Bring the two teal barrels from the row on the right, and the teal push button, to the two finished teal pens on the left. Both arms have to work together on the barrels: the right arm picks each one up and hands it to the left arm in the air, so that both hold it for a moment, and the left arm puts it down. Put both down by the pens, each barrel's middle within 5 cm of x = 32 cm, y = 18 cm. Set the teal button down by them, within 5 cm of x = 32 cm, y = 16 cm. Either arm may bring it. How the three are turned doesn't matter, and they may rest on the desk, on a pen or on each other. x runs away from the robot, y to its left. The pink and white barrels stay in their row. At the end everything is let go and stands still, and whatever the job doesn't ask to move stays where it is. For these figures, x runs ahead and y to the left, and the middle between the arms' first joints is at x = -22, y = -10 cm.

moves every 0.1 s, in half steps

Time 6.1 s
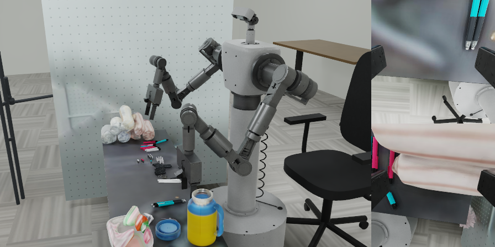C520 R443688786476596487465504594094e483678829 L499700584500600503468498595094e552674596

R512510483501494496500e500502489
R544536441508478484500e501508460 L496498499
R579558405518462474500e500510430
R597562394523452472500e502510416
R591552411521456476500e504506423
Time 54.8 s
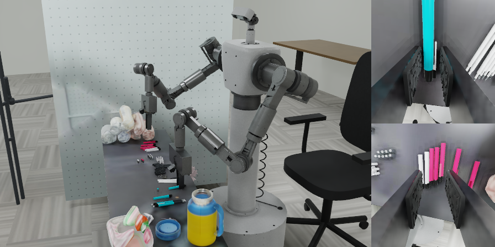C520 R446690742497598481466517593023e473669801 L491718632501600500464500593017e551678607

L498500499500500500495
L500500500500500500495
L500498500500500500495
L500500500500500500495
L500500500500500500495
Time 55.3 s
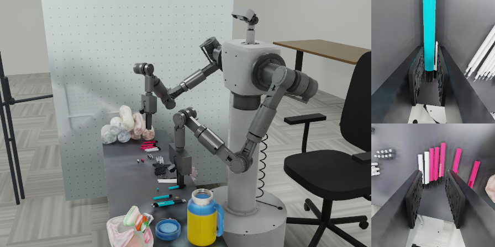C520 R446690742497598481466517593023e473669801 L491718632501600500464500593012e551678607

L500500500500500500495
L500500500500500500508
hold
hold
hold
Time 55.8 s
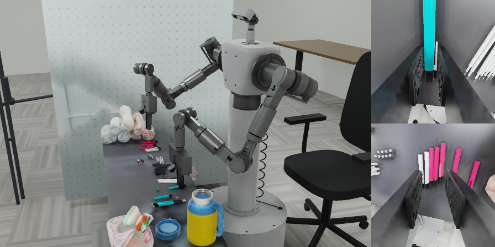C520 R446690742497598481466517593023e473669801 L491718632501600500464500593013e551678607

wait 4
L500488500
L500474500
L498452499
L497436501
L497460501
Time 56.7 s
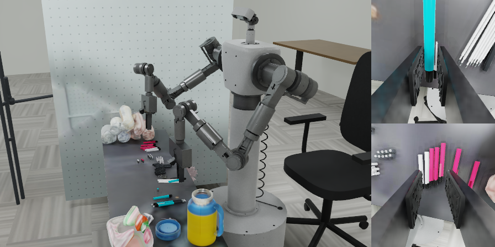C520 R446690742497598481466517593023e473669801 L490709631501600500464500593013e547675608

L499488502
hold
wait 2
L488504492e496494492
L461512473499504497500e483478477
L433518449499506496500e468458459
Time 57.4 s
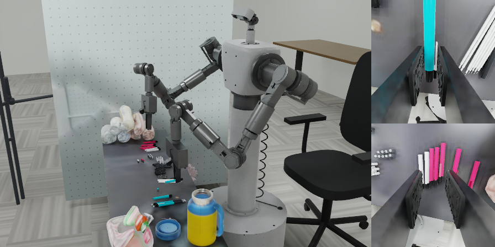C520 R446690742497598481466517593023e473669801 L485710628503600500466501594012e544672605

L422518432501504496500e463446449
L429512432e468448453
L452506451503500499500e477462469
L480500478e490484488
L495498496
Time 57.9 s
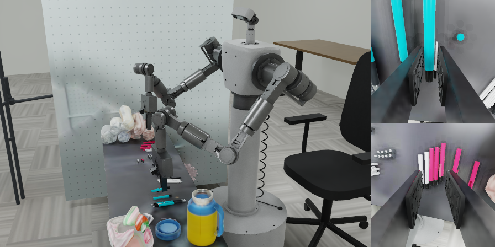C520 R446690742497598481466517593023e473669801 L473713616504600502467500594013e538663597

hold
hold
hold
L500512500500500500490
L500524500
L500518500
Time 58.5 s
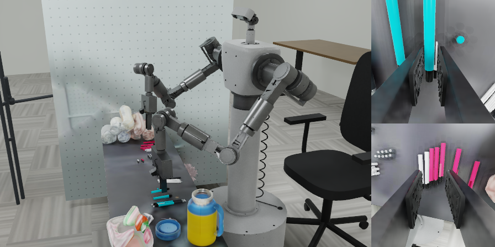C520 R446690742497598481466517593023e473669801 L473715617504600502467500594012e539664597

L502512501
L500510500
L500512500
L500512500
L500508500500500500514
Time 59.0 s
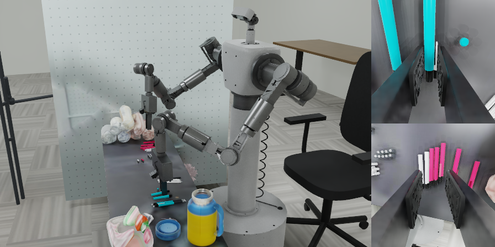C520 R446690742497598481466517593023e473669801 L473717617504600502467499594016e539665597

L500502500500500500508
hold
hold
hold
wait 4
L500482500
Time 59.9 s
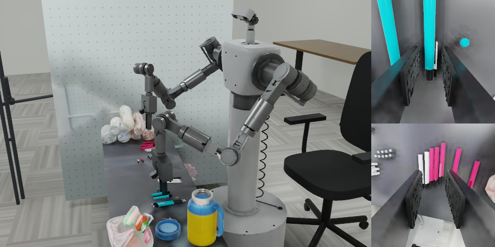C520 R446690742497598481466517593023e473669801 L473717617504600502467500594020e539664597

L500464500
L500450500500500500511
L500440500500500500511
L497464501
L497490501
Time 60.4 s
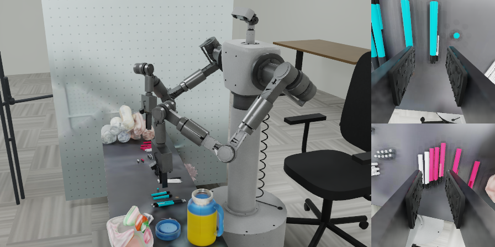C520 R446690742497598481466517593023e473669801 L473707616504600501467500594031e536661597

hold
hold
hold
hold
hold
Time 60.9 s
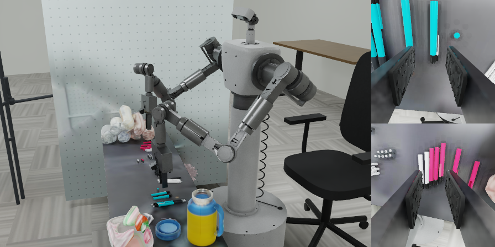C520 R446690742497598481466517593023e473669801 L473707616504600501467500594031e536661597

hold
hold
hold
hold
hold
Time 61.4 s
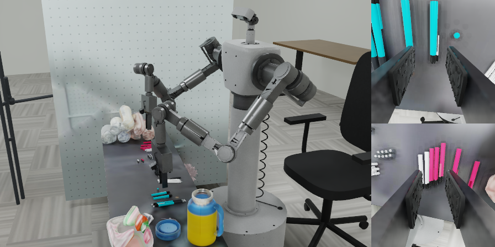C520 R446690742497598481466517593023e473669801 L473707616504600501467500594031e536661597

hold
hold
hold
hold
hold
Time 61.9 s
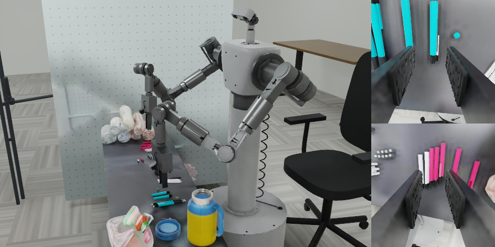C520 R446690742497598481466517593023e473669801 L473707616504600501467500594031e536661597

done
